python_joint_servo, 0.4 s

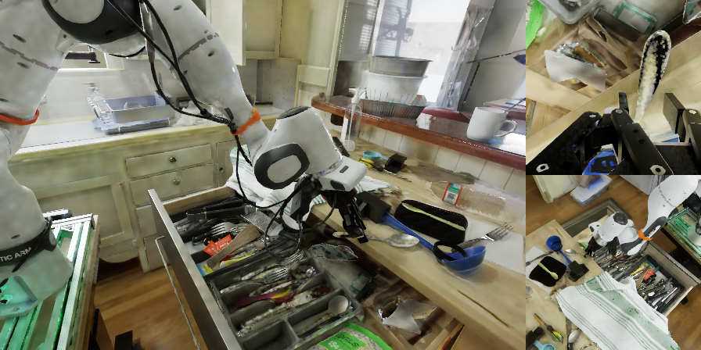R joints -2 37 -17 -108 5 177 20, 720 -259 14, 48 -29 -83, 60 79 7, 39. Camera 273 -598 417, 40 80 -45, 90 -43 4
arm.servo_j([-0.036, 0.644, -0.304, -1.891, 0.090, 3.094, 0.346])
arm.gripper.move(0.039)

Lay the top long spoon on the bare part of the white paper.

arm.servo_j([0.369, 0.710, -0.642, -2.147, 0.169, 3.448, 0.499])
arm.gripper.move(0.038)
